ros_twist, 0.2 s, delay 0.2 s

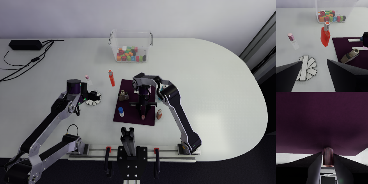R 194 -56 23, -71 1 -71, -2 -100 0, 18. L 283 238 172, 70 -11 -70, -17 -99 -2, 50. Camera -135 -35 884, 50 1 -86, 0 -100 -1

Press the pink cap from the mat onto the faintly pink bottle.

right_twist: {linear: {x: 0.004, y: 0.002, z: 0.035}, angular: {x: 0.00, y: 0.00, z: 0.00}}
right_gripper: {position: 0.000}
left_twist: {linear: {x: 0.000, y: 0.000, z: 0.000}, angular: {x: 0.00, y: 0.00, z: 0.00}}
left_gripper: {position: 0.050}
